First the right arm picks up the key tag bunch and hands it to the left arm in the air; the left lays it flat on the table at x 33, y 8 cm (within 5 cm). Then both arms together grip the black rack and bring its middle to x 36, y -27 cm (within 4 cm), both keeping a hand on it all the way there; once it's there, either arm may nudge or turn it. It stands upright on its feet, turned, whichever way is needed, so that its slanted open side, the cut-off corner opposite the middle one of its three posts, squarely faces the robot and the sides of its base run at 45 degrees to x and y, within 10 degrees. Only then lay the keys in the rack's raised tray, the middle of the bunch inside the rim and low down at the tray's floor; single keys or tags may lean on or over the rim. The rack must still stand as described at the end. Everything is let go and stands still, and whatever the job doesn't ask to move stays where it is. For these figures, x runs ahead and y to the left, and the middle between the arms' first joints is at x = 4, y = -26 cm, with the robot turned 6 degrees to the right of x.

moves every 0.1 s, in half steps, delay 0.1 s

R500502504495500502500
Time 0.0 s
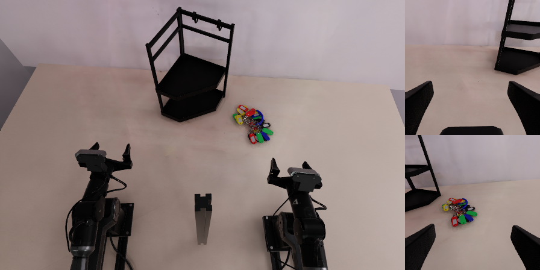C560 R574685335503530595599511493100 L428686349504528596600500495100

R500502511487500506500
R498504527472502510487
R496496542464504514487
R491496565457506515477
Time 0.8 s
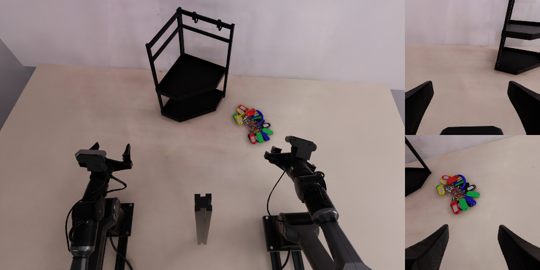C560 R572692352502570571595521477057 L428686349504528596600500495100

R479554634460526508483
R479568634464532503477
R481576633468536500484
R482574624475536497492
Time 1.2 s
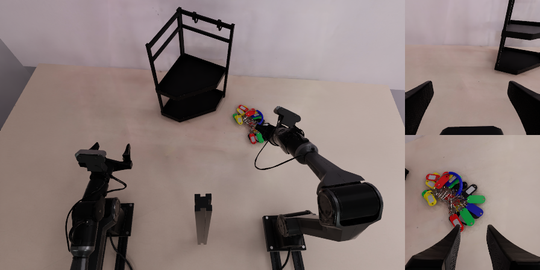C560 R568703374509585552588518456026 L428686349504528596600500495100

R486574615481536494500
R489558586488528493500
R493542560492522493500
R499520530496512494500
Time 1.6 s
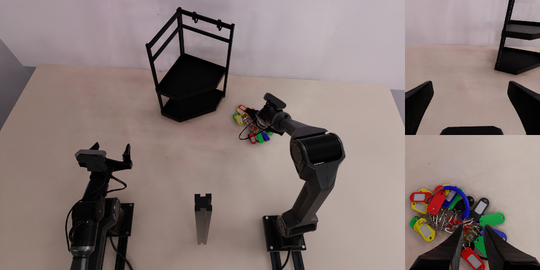C560 R565714390519589542579512440025 L428686349504528596600500495100

R503508514498506495500
R505502504
R503500503
R503500503
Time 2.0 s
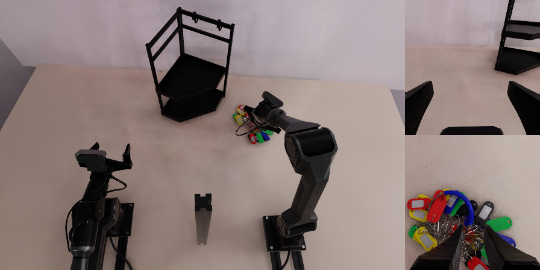C560 R565715392520589541578511438025 L428686349504528596600500495100

R503500503
hold
hold
hold
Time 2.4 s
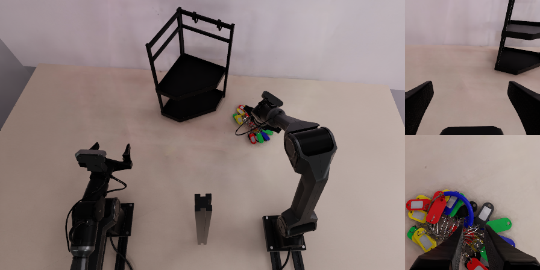C560 R565715392522589541578509438025 L428686349504528596600500495100

hold
R501510507
R503520514502500501500
R506534522
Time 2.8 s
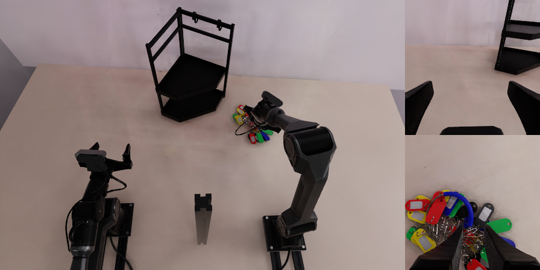C560 R566717392522589540578508438025 L428686349504528596600500495100

R509542527504500501500
R509536527505498504500
R508528523505500504500
R507514516
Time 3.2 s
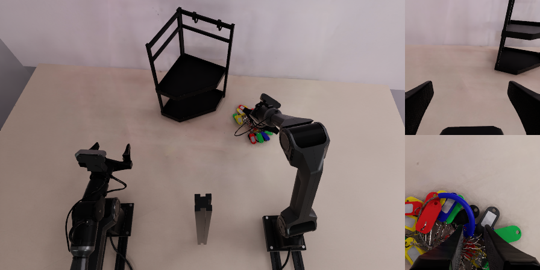C560 R566723395522589540579508439025 L428686349504528596600500495100

R502504512
R501500507
R501498507
R502500505
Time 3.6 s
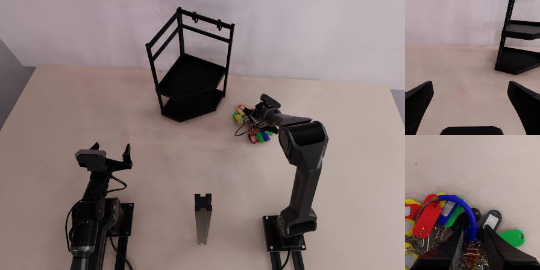C560 R567724396522589541578509438025 L428686349504528596600500495100

R502500505
R503500503
hold
R502500501500500500475
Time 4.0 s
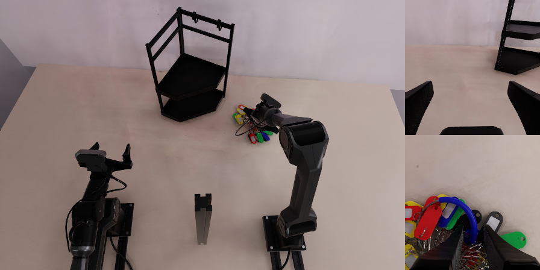C560 R567724397521588542578510438025 L428686349504528596600500495100

R500500500500500500474
R500500500500500500489
R501500498500500500493
R501500498500500500493
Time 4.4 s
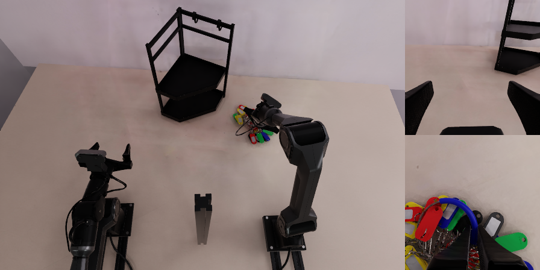C560 R567724397521588542578510438007 L429686349505528596600500495100

R501500498500500500493
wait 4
R500492500 L510502502496506500500
R500484500 L520504504488510502500
R495472496498494499494 L541504510477524504487
R491458494499490497494 L561502514467534506487
R461454484497468497494 L582502520458544507478
R432458471495448496494 L596506523452550507484
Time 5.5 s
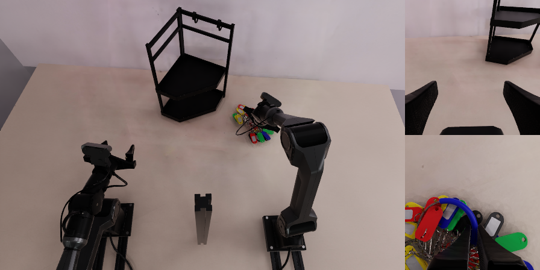C560 R566720396519589542582510443007 L437687351519544588598501479079

R398468453494432498494 L605510527449554508477
R376474444496424499494 L609512529450556506483
R361476438499422502494 L613518530453560505476
R356474434501424503494 L617520532455560504483
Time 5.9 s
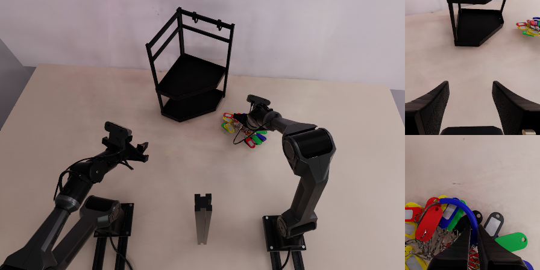C560 R552717389506590543596506473007 L451689355537566566589497454052

R356474429502426505494 L619526531458562503477
R357474427504426506494 L619532531459562501484
R359474426507426505494 L611534525462558498492
R359474426509426506494 L600538521465556495500
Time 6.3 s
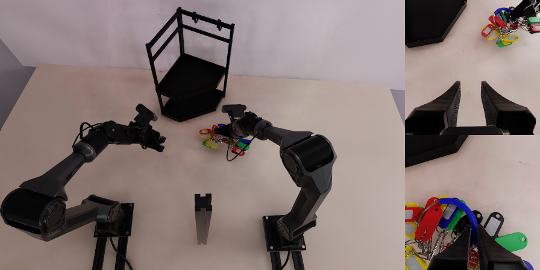C560 R527714375484590540598508520007 L471696362552581527566482427025

R370474433509430504494 L577526512475544492500
R379476436509434504494 L556518505481532493500
R405478451509450506494 L535508499490518494500
R425478466509464506494 L522500494493510495500
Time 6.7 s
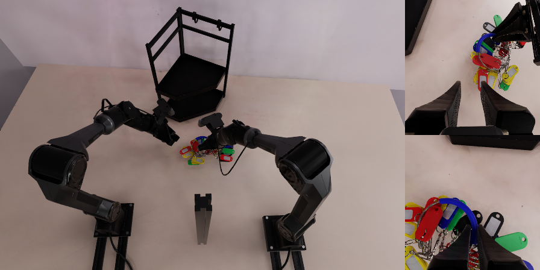C560 R508713364470590533584508554007 L480700365557582509551472419025

R452480485506480507494 L514498493495506496500
R468480498506490507494 L511496494497504497500
R479482504504496506494 L511498494
R483482506504498506494 L510498496
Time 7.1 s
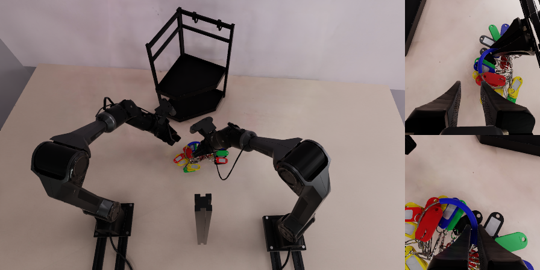C560 R504712362467589531579508561007 L481700365558581507550472418025

R484484507505498504494 L510498497
R483484506505498504494 L505498498
R485486505
R490490503
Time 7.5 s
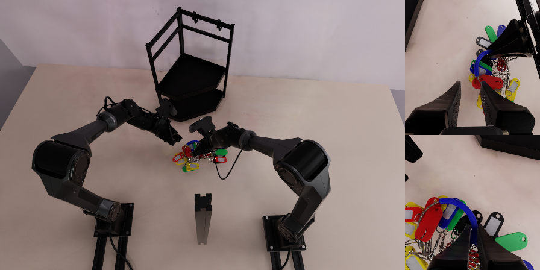C560 R503711362466588532579508561007 L482700364559581506549470418025

R496494500
hold
hold
hold
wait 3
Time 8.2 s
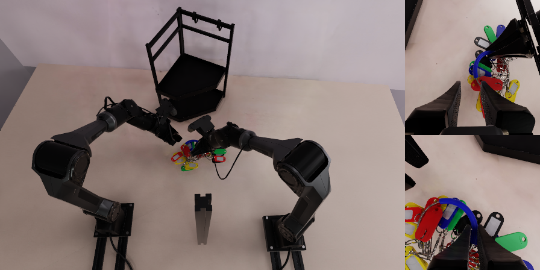C560 R502710362465588533578508561007 L482700364559581506549470418025

hold
L513512499499500497500
L527522496
L540540497500502496500
L545552501
L535550503
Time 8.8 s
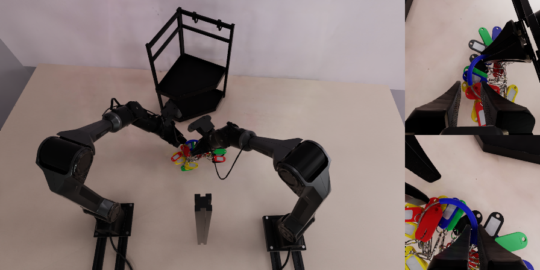C560 R502710362465588533578508561007 L488704363561579503546468417025

L526542504
L511526504
L503516503
L497510503
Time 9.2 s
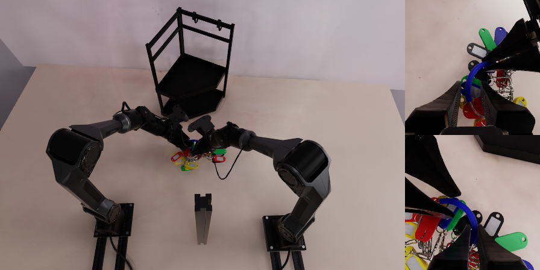C560 R502710362465588533578508561007 L492708364562579504546468417025

L496508500
L496508500
L494508500
L496506499
L498504499
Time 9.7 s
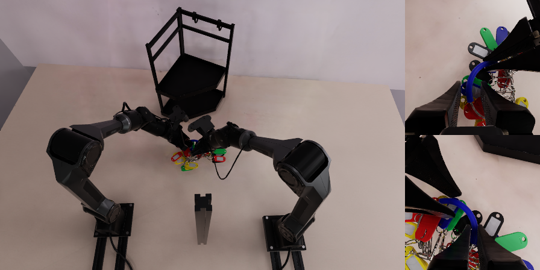C560 R502710362465588533578508561007 L492709364561579504547468417025

L498502499500498500475
L498502499500500500475
L500500500500500500489
L500500500500500500492
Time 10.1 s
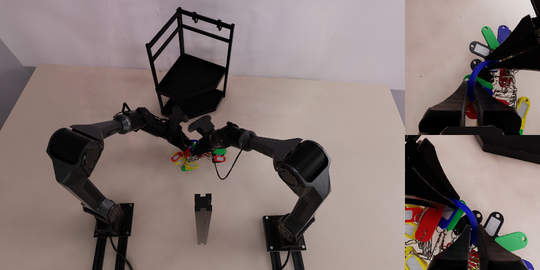C560 R502710362465588533578508562007 L492710364561579505547469418008

L500500500500500500493
L500500500500500500493
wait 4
R500500500500500500519
R500500500500500500519
R500500500500500500513
hold
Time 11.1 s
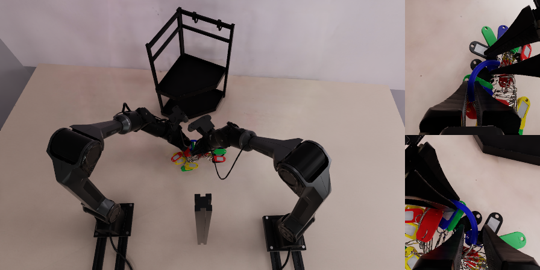C560 R502710363465588533578508562024 L492710364561579505547469418008

R503504499
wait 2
R504496495
R507488494
R514472486
R523460479
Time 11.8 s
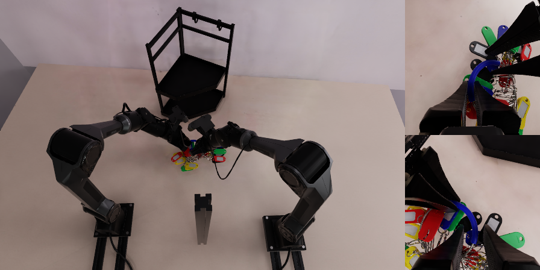C560 R502707362464587534578508561024 L492710364561579505547469418008

R529454497501504498500 L485504500500496500493
R534456518503508499500 L470508499501492503493
R542446558509516499508 L433516495499480504493
R547432592515522500508 L402518497498470506493
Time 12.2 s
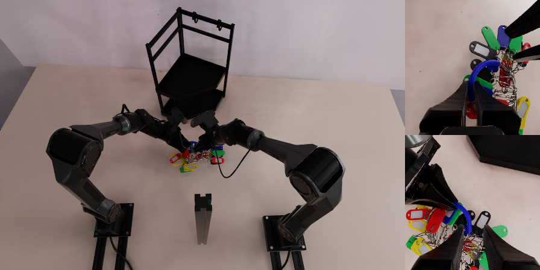C560 R506699365464586537580508559028 L488712362559580505550468419007

R552422613519528501508 L373514499497456503493
R557420620521528502505 L359512497497450501493
R559424621521530502508 L351506496500444500493
R562432620520530499506 L349504495502444501493
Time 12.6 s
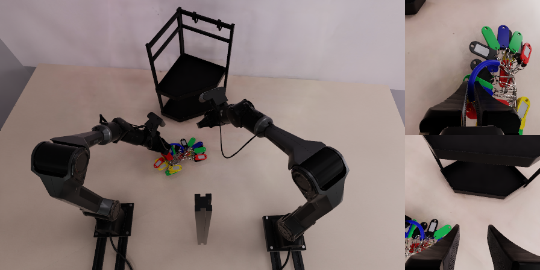C560 R513683385468578554588503547038 L465715361555582519570467437007

R559434621521530502507 L349502495504444501493
R559436621521528502505 L350502492504444501493
R559434623523528503507 L354502487504444501493
R558434624525528503505 L358504484503444503493
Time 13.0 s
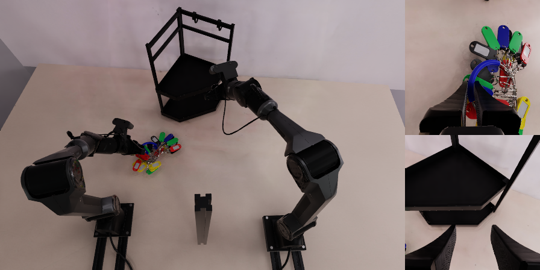C560 R520669406476568570595501532047 L438716361543582537588470464007

R553438614523526503500 L361504481503442503493
R552444603522524504500 L363504477504440501493
R540462577516518502500 L379504475504444500493
R533476556512512503500 L393502477506448496493
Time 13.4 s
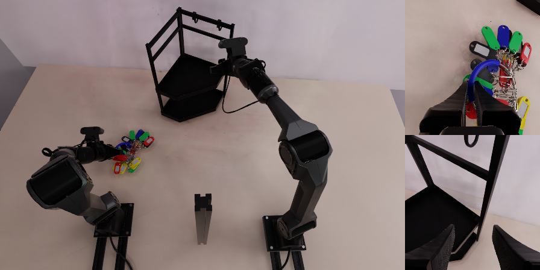C560 R527658423483556581598500520049 L414717358525582551596473496007

R522492532504506500500 L418502478505456493493
R514502519 L437504481503462493493
R509506510 L463512485501474492493
R509510506 L480518490501482492493
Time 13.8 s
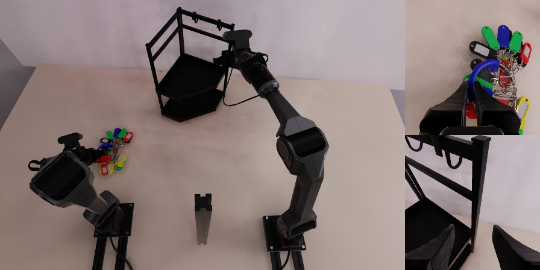C560 R529656427485554583598501518049 L401717356514581557594472517007

R509512504 L491524494500490494493
R509510504 L497528497500494496493
R507510503 L499524497
R506508502 L500518496
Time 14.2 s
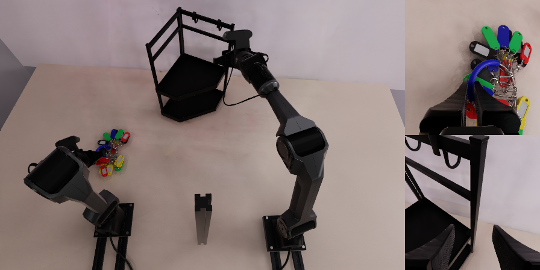C560 R530657427485554583598501517049 L400721355513581558593470520007

R502504501 L501510496
L503506497
L503504497501498498518
L504504495499498497518
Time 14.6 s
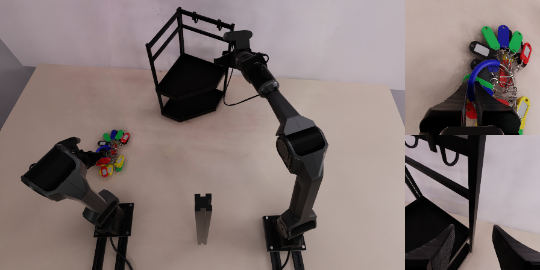C560 R530657427485554583599500517048 L400721355513580558593470521012

L504504495499500497512
L504504495
L504504495
L503502497
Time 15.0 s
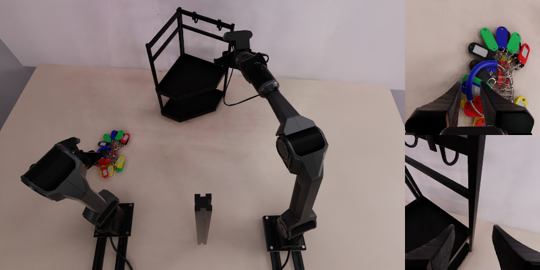C560 R530657427485555583599500517048 L400722355513580558593470521024

hold
hold
hold
L501494496
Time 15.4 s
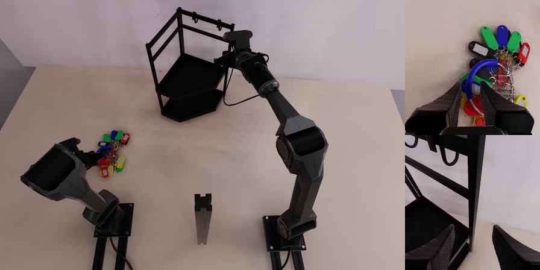C560 R530657427485555583599500517048 L400722355513581558593470521024

L499488491
L496472483
L493458475
L498450488505506504500
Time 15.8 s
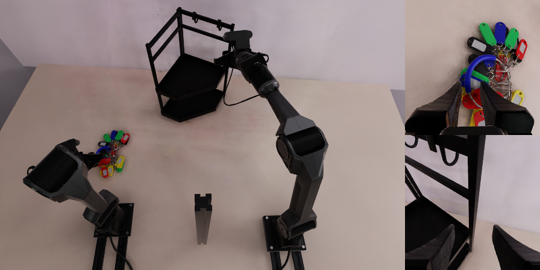C560 R530657427485555583599500517049 L401719352515581557592468521024

L505446504507512505500
L527434539512524507507
L547420564516534509507
L568406583520542508507
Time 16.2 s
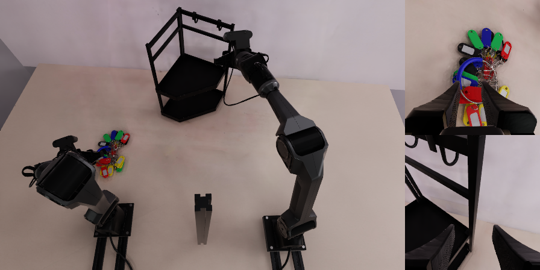C560 R530657427485555583599500517049 L405711355520578559595469509030

L578398591522546509505
L585392590524544510507
L589390590525542508505
L590388588527538509506
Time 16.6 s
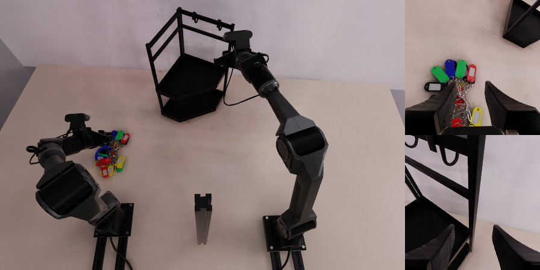C560 R530657427485555583599500517049 L418695370533572561594473480038

L591384586527536509505
L592384587527534507507
L592386588527530507505
L592392588529528507505
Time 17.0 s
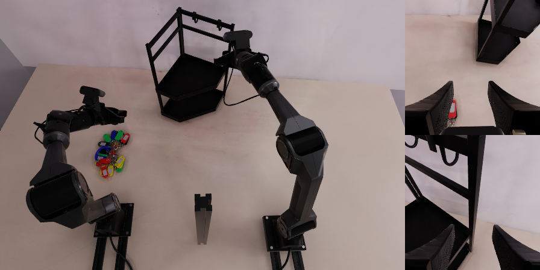C560 R530657427485555583599500517049 L435677384545565561588481456047

L591394590531524508500
L582400587531520508500
L575406582531516508500
L556424564525510508500
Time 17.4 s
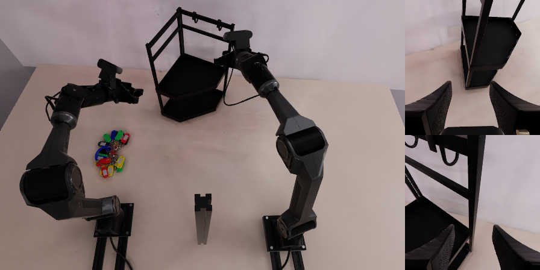C560 R530657427485555583599500517049 L449663397552558563580491441049

L541440549519506506500
L520460530514502503500
L508474518510498502500
L501480513508496501500
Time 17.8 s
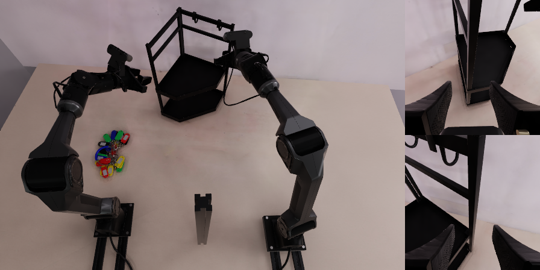C560 R530657427485555583599500517049 L455658402553556563578497437049

L502482512507496499500
L500480511507496499500
L500480511507498499500
L501482509506498500500
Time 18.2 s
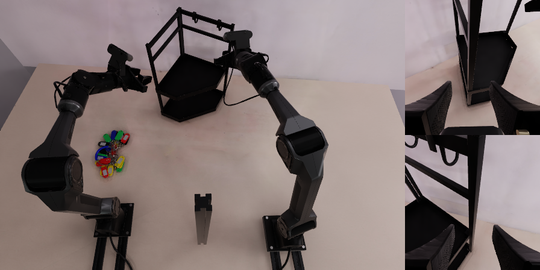C560 R530657427485555583599500517049 L454657402552555565578498438049

L501488507
L501494503
hold
hold
